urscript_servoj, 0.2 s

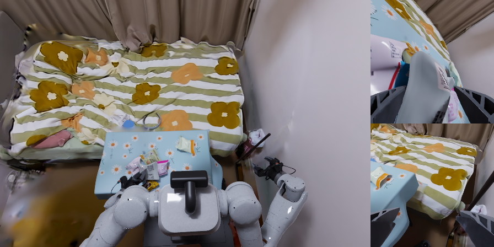R joints -131 -75 151 -121 10 29 72, 250 -413 241, 75 31 -58, 37 -93 -2, 79. L joints 143 -50 -93 -99 -78 -3 -33, 254 256 80, 83 -46 -31, -6 -63 77, 62. Camera -113 29 1383, 47 -3 -88, -3 -100 2
servoj([-2.2873, -1.3103, 2.6396, -2.1185, 0.1825, 0.4987, 1.2514]) # right
rq_move(0) # right
servoj([2.4949, -0.8697, -1.6152, -1.7329, -1.3576, -0.0511, -0.5685]) # left
rq_move(56) # left

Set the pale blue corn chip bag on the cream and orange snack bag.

servoj([2.5128, -0.8663, -1.6302, -1.7543, -1.3620, -0.0471, -0.5607]) # left
rq_move(66) # left
